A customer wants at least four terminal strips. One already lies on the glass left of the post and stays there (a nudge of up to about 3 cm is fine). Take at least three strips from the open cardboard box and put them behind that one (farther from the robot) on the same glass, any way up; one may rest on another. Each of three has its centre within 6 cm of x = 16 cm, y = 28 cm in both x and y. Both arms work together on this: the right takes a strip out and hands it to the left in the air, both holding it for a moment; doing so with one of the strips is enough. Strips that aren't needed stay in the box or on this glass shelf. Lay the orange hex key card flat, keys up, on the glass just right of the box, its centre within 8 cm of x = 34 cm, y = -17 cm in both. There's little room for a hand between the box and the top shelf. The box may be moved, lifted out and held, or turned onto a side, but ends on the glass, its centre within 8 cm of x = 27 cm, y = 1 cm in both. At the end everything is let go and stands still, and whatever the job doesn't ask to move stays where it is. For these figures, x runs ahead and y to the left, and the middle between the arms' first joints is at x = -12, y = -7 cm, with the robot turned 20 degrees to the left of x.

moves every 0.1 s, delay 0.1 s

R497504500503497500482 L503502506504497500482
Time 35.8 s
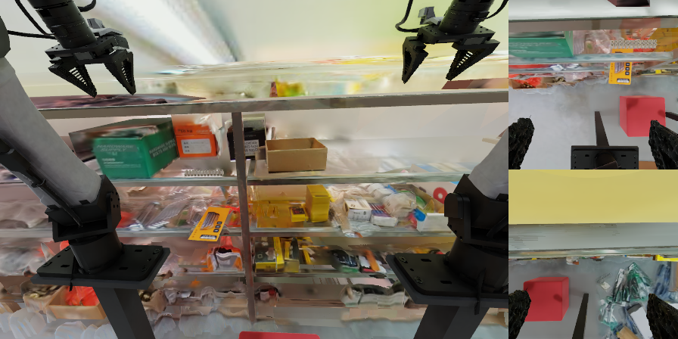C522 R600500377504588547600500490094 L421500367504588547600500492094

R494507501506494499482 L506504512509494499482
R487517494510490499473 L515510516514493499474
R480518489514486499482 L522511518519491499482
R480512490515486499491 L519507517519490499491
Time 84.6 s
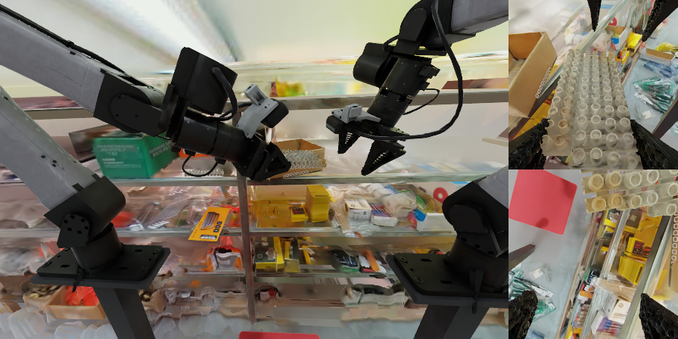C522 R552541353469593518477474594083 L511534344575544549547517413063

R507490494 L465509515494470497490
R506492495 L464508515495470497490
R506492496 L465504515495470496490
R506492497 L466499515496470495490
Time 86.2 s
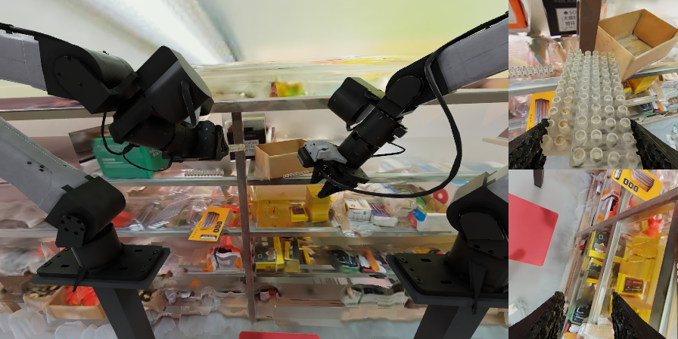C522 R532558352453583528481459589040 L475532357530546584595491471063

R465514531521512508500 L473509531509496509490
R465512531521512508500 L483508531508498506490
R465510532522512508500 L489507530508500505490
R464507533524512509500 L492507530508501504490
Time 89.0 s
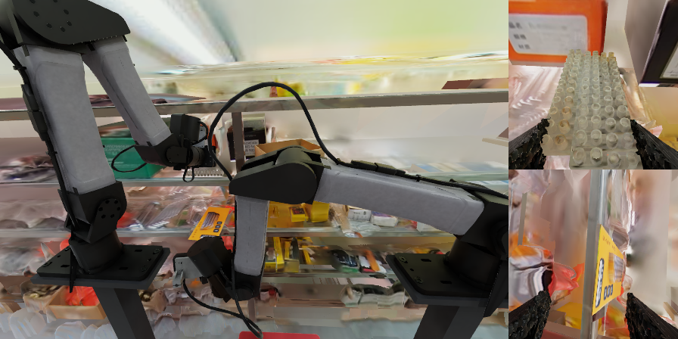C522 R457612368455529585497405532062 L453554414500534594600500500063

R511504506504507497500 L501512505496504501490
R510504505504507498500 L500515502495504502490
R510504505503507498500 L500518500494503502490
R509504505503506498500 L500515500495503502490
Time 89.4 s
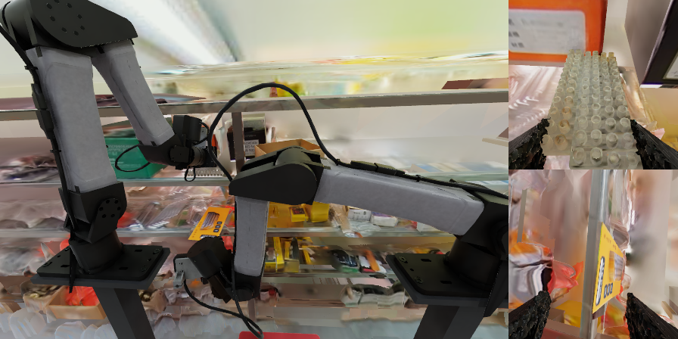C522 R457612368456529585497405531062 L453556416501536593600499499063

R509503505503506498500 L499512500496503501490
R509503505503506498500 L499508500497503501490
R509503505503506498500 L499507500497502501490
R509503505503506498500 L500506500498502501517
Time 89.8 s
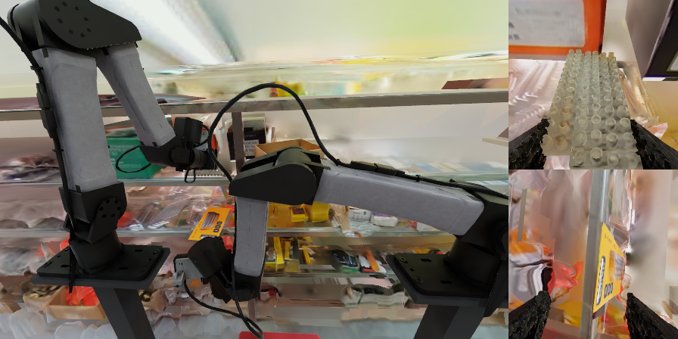C522 R457613368456529585496405531062 L453558416501538592600500499063

R509503505503506498500 L500506500498502501517
R508503504503506498500 L499506499498502501515
R507503503502504498500 L499508498497502501500
R504501502501503499500 L499509497497503501500
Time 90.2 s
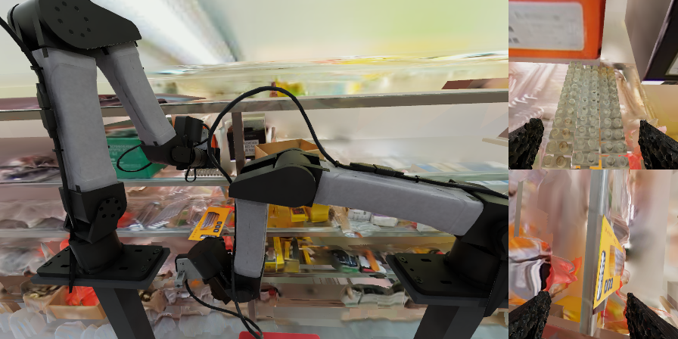C522 R459613369460528587496404529062 L454557417501538593600500499078

R502500501 L498509497497503501500
L498510497497502501500
L498509497497502501500
L498506495498502501500
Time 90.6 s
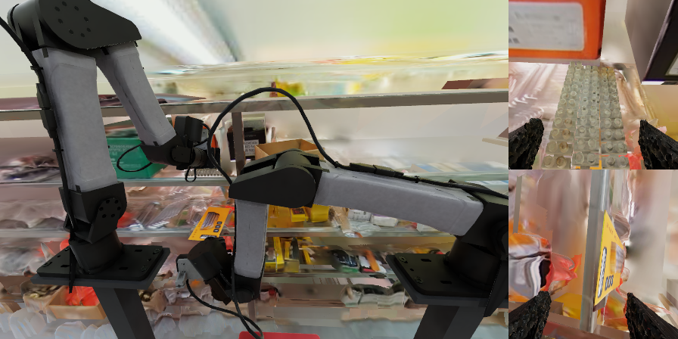C522 R459613370461528588496404529062 L454557417501538593600500499078

L497503494499502502500
L496498488501502502500
L496492482503501501500
L493494469500501502500
L491500458497500504500
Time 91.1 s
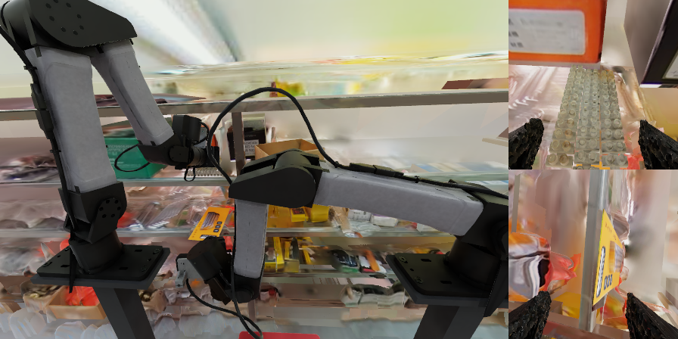C522 R459613370462528588496404528062 L453555416501536593600499499078

L488509451492499506500
L484522446487498507500
L482529450484498508500
L480533448481498509500
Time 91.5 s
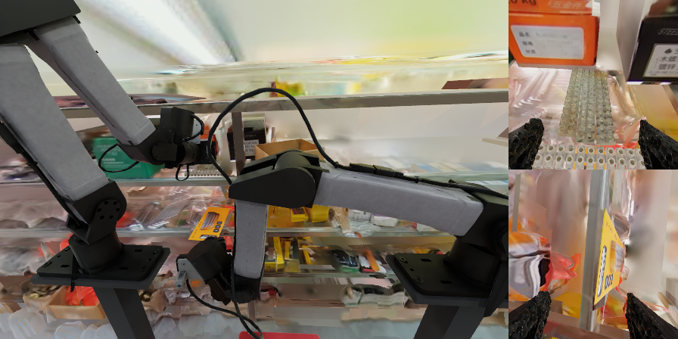C522 R459613370462528588496404528062 L454548404503532595600498497078

L479534446478499510500
L479535446478499511500
L477530450477499511500
L475529455476498511500
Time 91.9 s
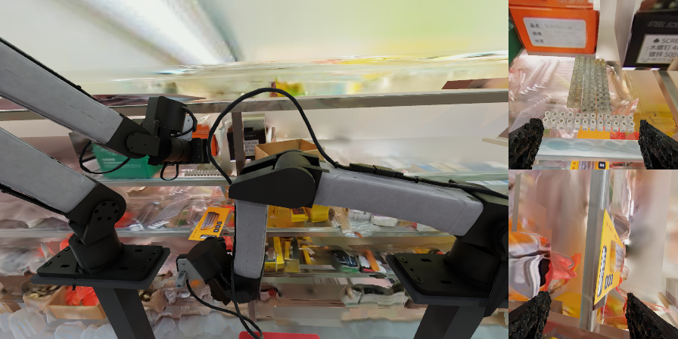C522 R459613370462528588496404528062 L452545392505538592600497496078

L476522461478498511500
L480515468481498509500
L485514475485499508500
L487514481488499507500
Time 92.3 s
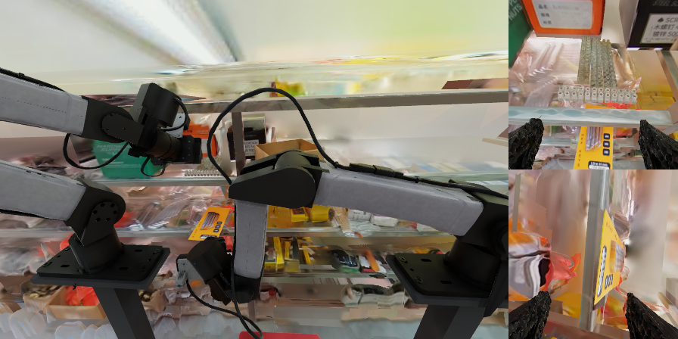C522 R459613370462528588496404528062 L449543384504548588600498497078

L490511486491499506500
L492507490494499504500
L493505492495500503500
L494503493496500503500
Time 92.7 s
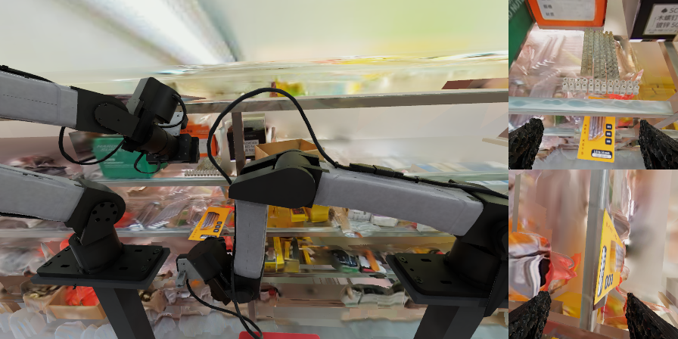C522 R459613370462528588496404529062 L448542382503552585600499497078

L495502494496500503500
L495503494496500503500
L495507494496500503500
L495510493495500503500
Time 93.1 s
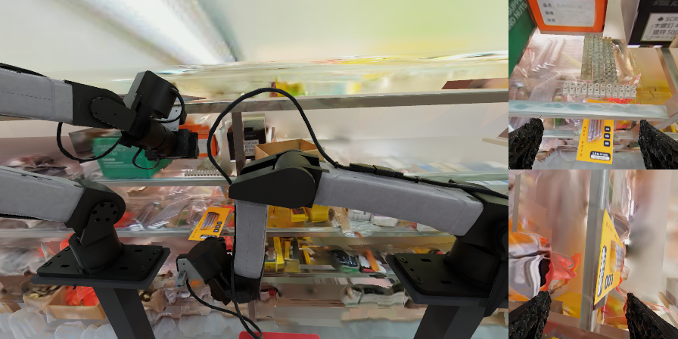C522 R459613370462528588496404529062 L448540382504551586600498497078

L495511493495500503500
L495511493495500504500
L495510494496500504500
L495510494496500504500
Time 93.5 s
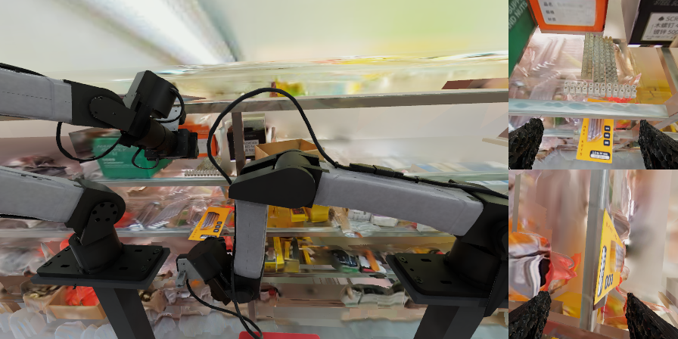C522 R459613370462528588496404529062 L448540381504551586600498497078

L495510494496500504500
L495510494496500504500
L494510495496500504500
L494510495496500504500
L494510495496500504500
L494510495496500504500
L494510495496500504500
L494510495496500504500
L495509495496500503500
L496508496497500503500
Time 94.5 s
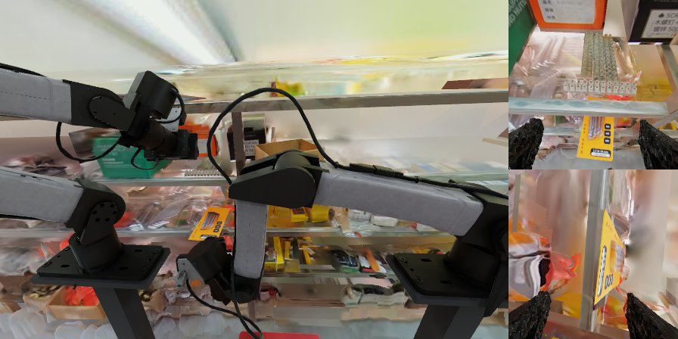C522 R459613370462528588496404529062 L448540381503552585600499497078

L497506497498500502500
L498505498
L498504498
L499505498
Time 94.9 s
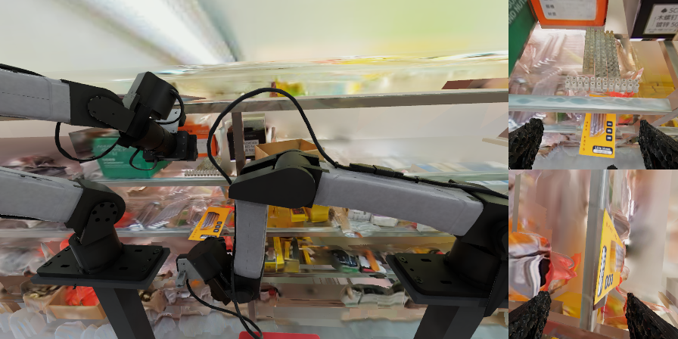C522 R459613370462528588496404529062 L448541380503553585600500497078

L499505498
L498505499
L498505499
L498505499
L499505499
R498500503503501500500 L495501496498500501500
R496500506505503500500 L493497494497500501500
R492500514510507499500 L487488488494501501500
R490499521515510498500 L482481484492501501500
R490496526518511498492 L479478478489502502500
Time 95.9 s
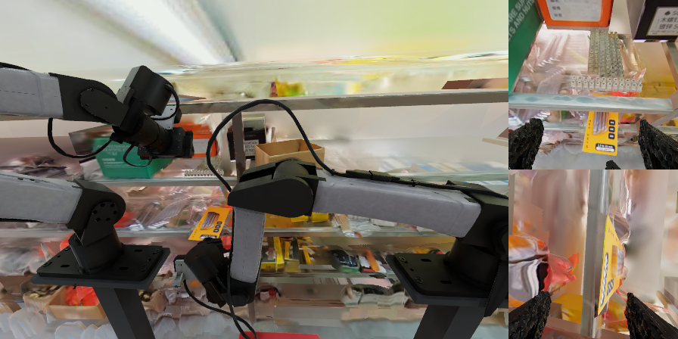C522 R457615371463525590498403526062 L446539379502554584600500498078

R494495529518512497492 L479482473486504503500
R498493529515509496491 L480487471484505504500
R501491531512508496495 L482491471483506504500
R505490526509506497500 L491501477486507503500
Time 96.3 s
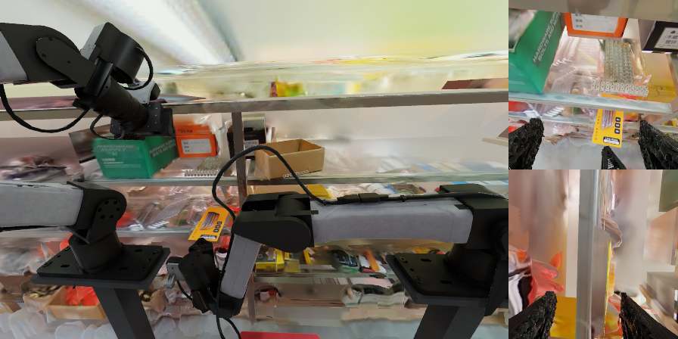C522 R451617377470509595499400509051 L436525374499558582600498503078

R505490521506504498500 L497504481488508503500
R504492515505502498500 L501506484490508502500
R503493511504502499460 L501503488493507501500
R503494510503501500460 L503503493495505500500
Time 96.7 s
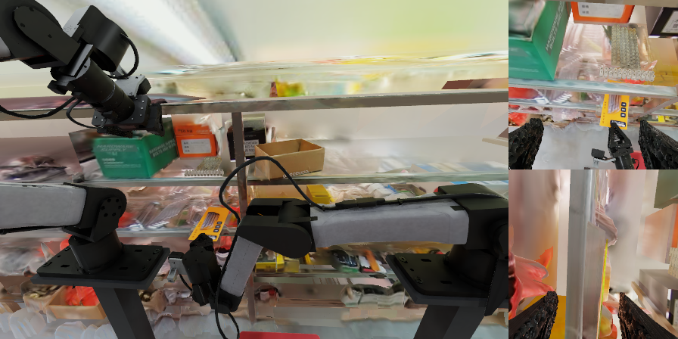C522 R451616381473505596497400504040 L432523369499564577600500502078

R505495510502501500470 L505505495496505500500
R505498509501501499488 L506504497497505500500
R506502509501501497500 L506503498498505500500
R506504509500501496500 L506502498498505500500
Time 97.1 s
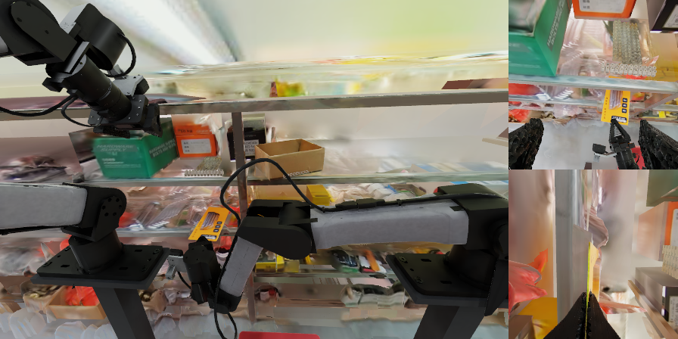C522 R450613381473502596501400502003 L432523368499566575600500501078

R506504509500501496500 L506502498498504500500
R506504509500501496497 L505502498498504499500
R506504509500501496497 L505502499498504499500
R506504509500501496497 L505502499499504499500
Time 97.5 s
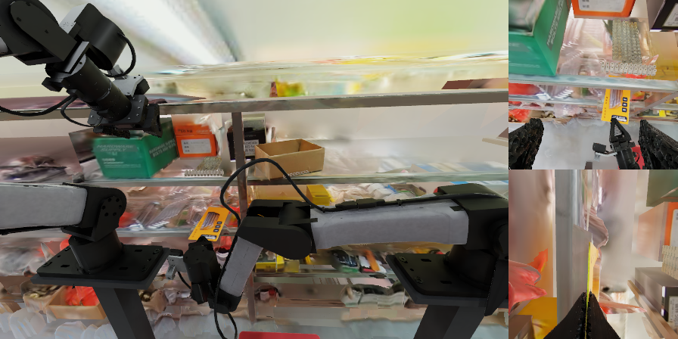C522 R450613381473502596500400502003 L432523368499566575600500501078

R506502508501501496497 L505502499499504500500
R506499507501501496497 L505502499499504500500
R507492505503501496498 L504502499499503500500
R507488503504501497498 L504502499499503500500
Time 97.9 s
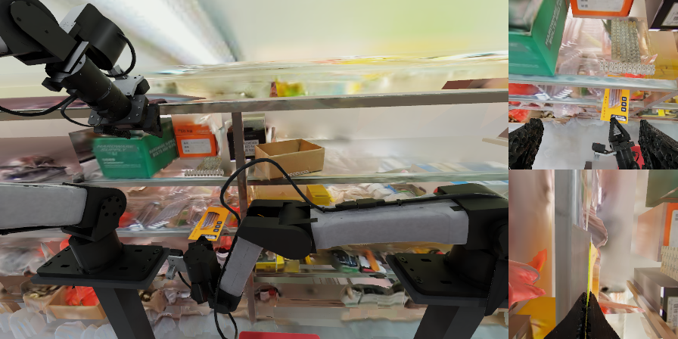C522 R450613381473501596500400501003 L432524368500566575600500500078

R507487502504502497498 L504502499499503500500
R506483501504502498498 L504502499499503499500
R505481501504503498498 L504502499499503499500
R504479501503503499498 L505502499499503499500
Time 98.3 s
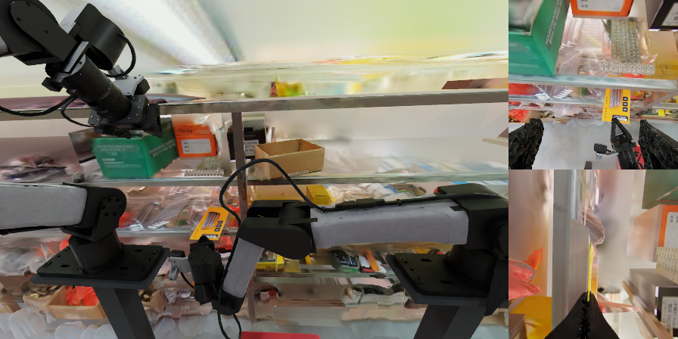C522 R452612381472499596497400498002 L432524368500566575600500500078

R502476500503503499498 L505502499499504500500
R501475501503503500498 L504502499499503500500
R500473501504504501498 L504502499499503499500
R500471501504504502498 L504502499499503499500
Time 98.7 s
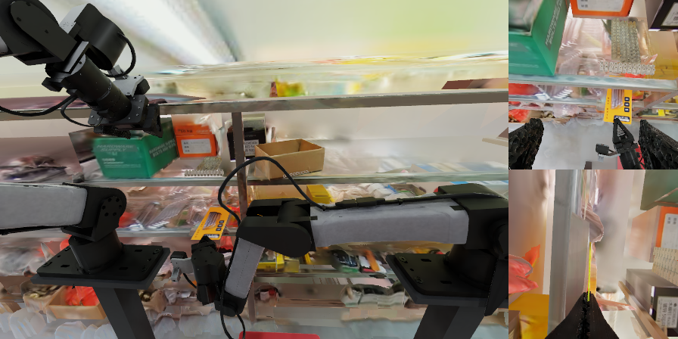C522 R453612380472498596493400496002 L432524368500566575600500500078

R500471502503504504498 L504502499499503499500
R499471502503503505498 L505502499499503500500
R497470502503503505498 L505502499499504500500
R496470502503503505498 L504502499499503499500
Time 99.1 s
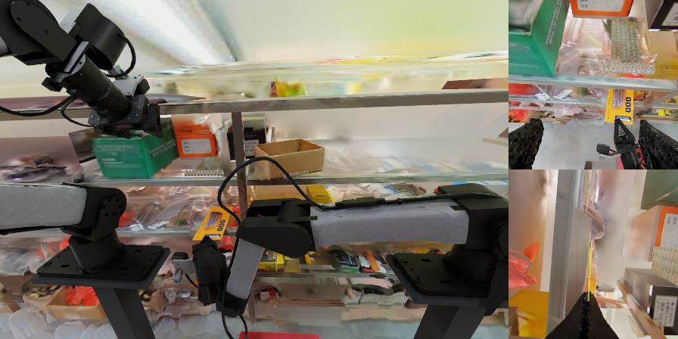C522 R454612380472498596491400495002 L432524368500566575600500500078

R496470502503503506498 L504502499499503499500
R495470502503502506498 L504502499499503500500
R494470502503502506498 L504502499499503500500
R493470502503501506498 L504502499499503500500
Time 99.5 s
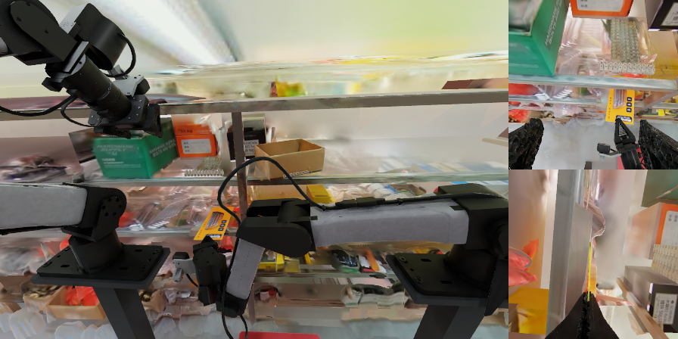C522 R455612380474498597491401496002 L432524368500566575600500500078

R493470502503501506498 L504502499499503499500
R493470502503501506498 L504502499499503499500
R493470502503501506498 L504502499499503499500
R492470501503501506498 L504502499499503500500
R493470501503501506498 L504502499499503500500
R493470502503501506498 L504502499499503500500
R493470502503501506498 L504502499499503499500
R493470502503501506498 L504502499499503499500
R493470502503501506498 L504502499499503499500
R493470502503501506498 L504502499499503500500
R492471501502501507498 L504502499499503500500
R491472501502500507498 L504502499499503500500
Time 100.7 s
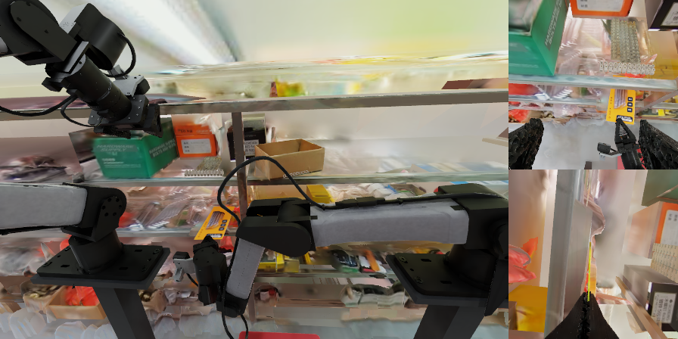C522 R455611381475498597490401495002 L432524368500566575600500500078

R492477501502499506498 L504502499499503499500
R494485500501499504498 L504502499499503499500
R496491499501499503498 L504502499499503500500
R496492499 L504502499499503500500
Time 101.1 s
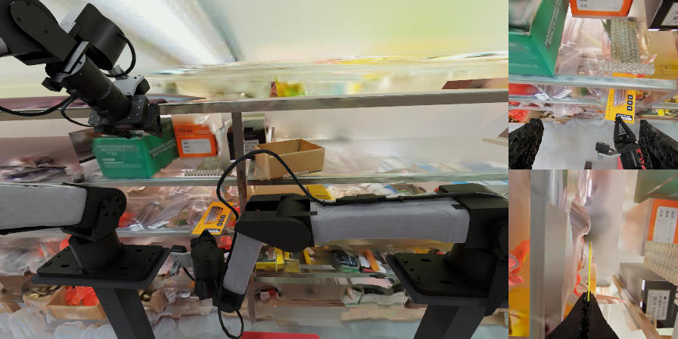C522 R454607381476496597494400494002 L432524368500567575600500500078

R496492499 L503502499499503500500
R495492499501499503498 L503502499
R498490494499497503498 L503502499
R500488488497495504498 L504502499499503499500
R504483475493490506498 L504502499499503499500
R502475465489486511498 L504502499
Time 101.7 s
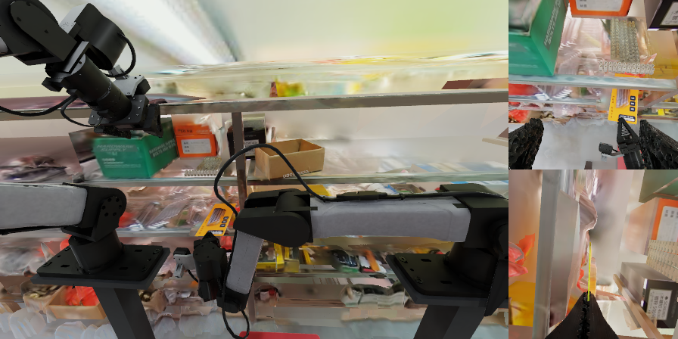C522 R457608380476498597489401496002 L433524367500567575600500500078

R495474468490487513498 L503502499
R492474466489485516498 L503502500
R496480464487484514498 L503501500
R503488466487486510498 L503501500
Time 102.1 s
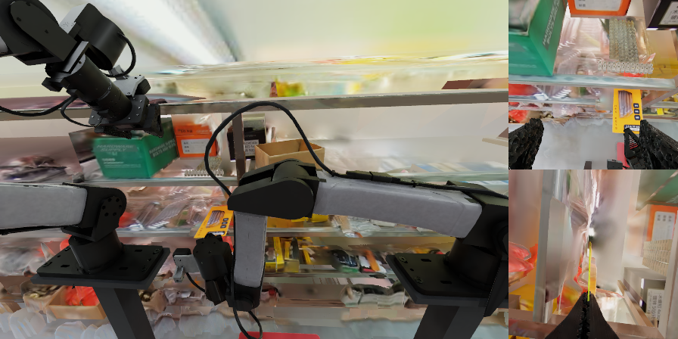C522 R460602371467506594493400504002 L433524367501567575600500499078

R505482463486484509498 L503501500
R508474460484482508498 L503501500
R515463459484479505498 L503501500
R516454461484479504498 L503501500
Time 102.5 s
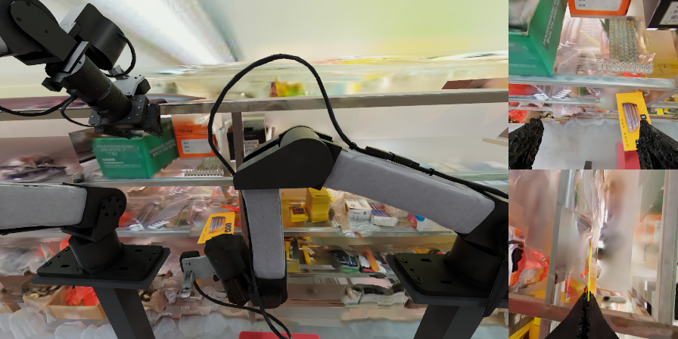C522 R468595359452518586493402517002 L433524367501567575600500499078

R517451463485478503498 L502501500
R520453464486478501498
R523455468490479500498
R525457472494480498498
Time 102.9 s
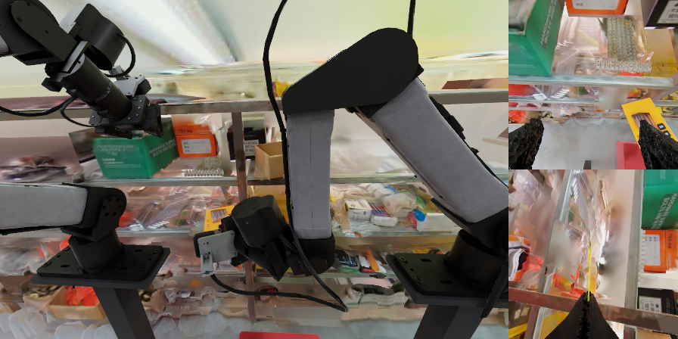C522 R477576349437527573490404527002 L433524367502567574600500498078

R527456478498482498498
R529455483502484498498
R531455489505485498498
R534456495507487497498
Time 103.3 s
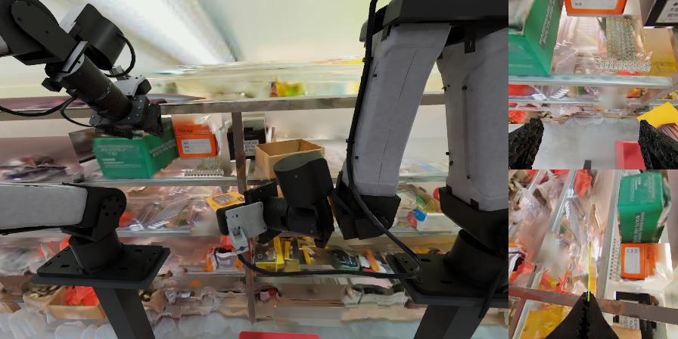C522 R487558343425526561488404526002 L433524367503567574600500497078

R539461503509490498498
R541466507510492498498
R543472511510493499498
R543474512511493499498
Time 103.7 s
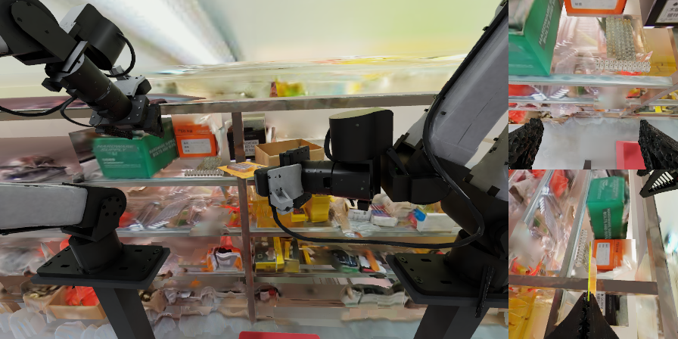C522 R500541345421517559492402517002 L433524367503567574600500497078

R537480511509493498498
R531487509507493497498
R524496506504493495498
R524506508501494494498
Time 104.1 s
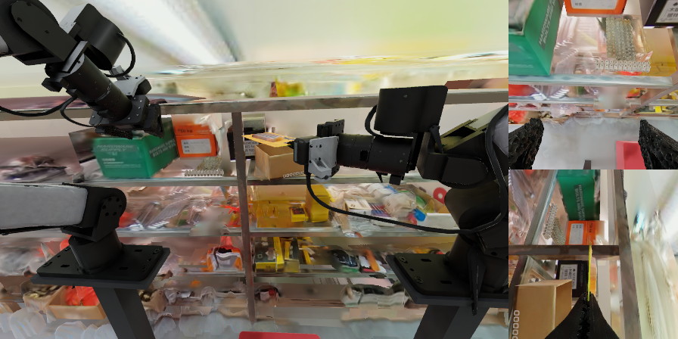C522 R518527354423502564500400504002 L433524367503567574600500497078

R524509510499495495498
R525508513499496496498
R525506512499496498498
R524502512499495499498
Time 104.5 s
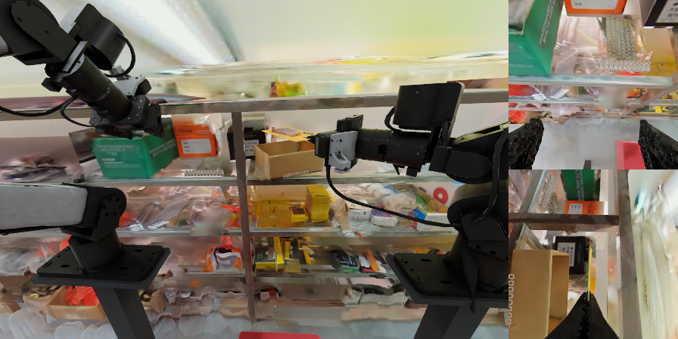C522 R530527361427503569498400502002 L433524367503567574600500497078

R524499512500495500498
R511498504500492501498
R510496504501492501498
R514493507502493502498
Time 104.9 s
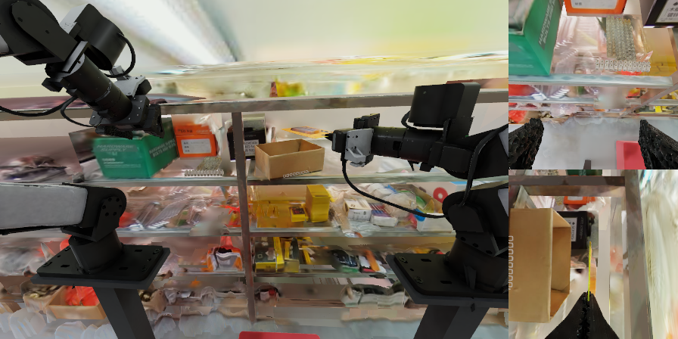C522 R541528368431504573498400503002 L433524367503567574600500497078

R524489514504496503498
R515486509505496503498
R513483507506494502498
R516482508506494502498
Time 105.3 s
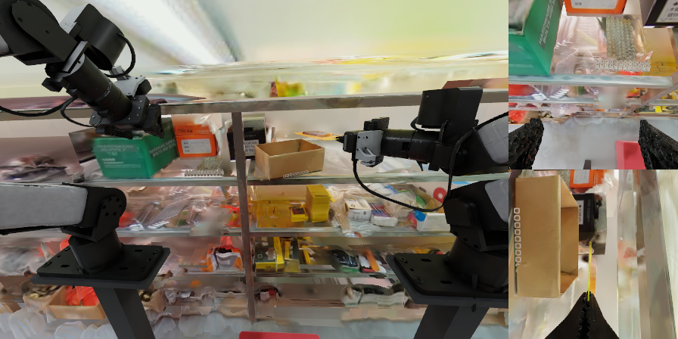C522 R550531374435506575498400507002 L433524367503567574600500497078

R528482515506498502498
R518482512505497502498
R516480511506495501498
R520478513507496501498
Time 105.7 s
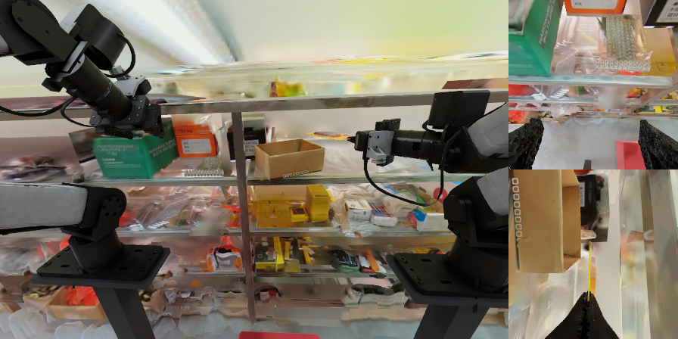C522 R559532378438506578500400508002 L433524367503567574600500497078

R531482518505498500498
R521484513505498500498
R519486512504497500498
R522489514504497499498
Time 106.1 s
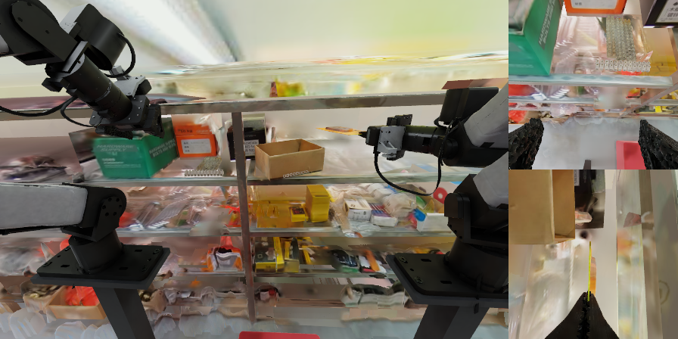C522 R569530383442504581500400505002 L433524367503567574600500497078

R531493519502499500498
R532502520500500499498
R525510519499499498498
R512523515496497498498
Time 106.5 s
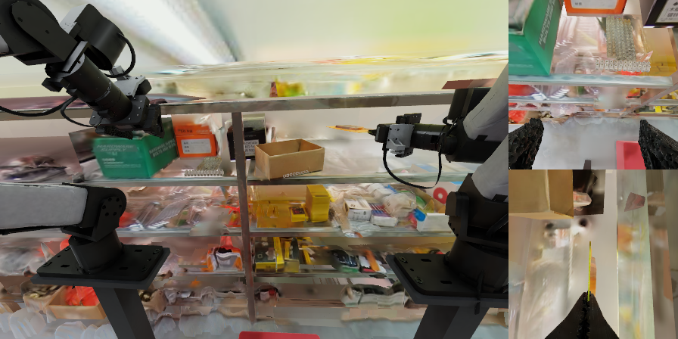C522 R579531388446505584501400507002 L433524367503567574600500497078

R502533513495496497498
R498524508497495498498
R496526509497496497498
R494528510497496496498
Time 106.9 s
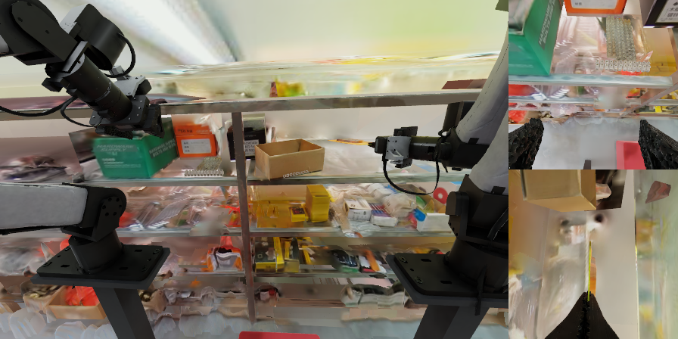C522 R582541391446512583501401514002 L433524367503567574600500497078

R494523509498496497498
R496524509498497498498
R497523509500498498498
R497525508500497498514
